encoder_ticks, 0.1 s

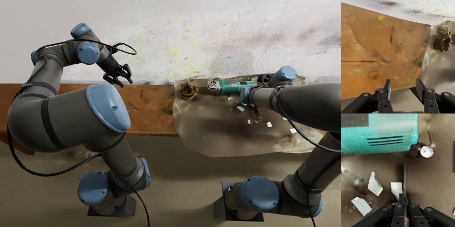R joints -95 -108 -122 -32 93 -6, 513 -458 21, 17 3 -98, 4 -100 -3, 6. L joints -68 -95 -102 -87 70 17, 500 254 204, -6 -42 -90, 14 -90 41, 51. Camera -134 1 953, 52 3 -85, 3 -100 -1
973,817,662,1684,3111,1975,6,1271,966,883,1058,2841,2247,51

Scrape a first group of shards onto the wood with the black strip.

990,823,653,1688,3117,1985,19,1271,966,883,1058,2841,2247,50
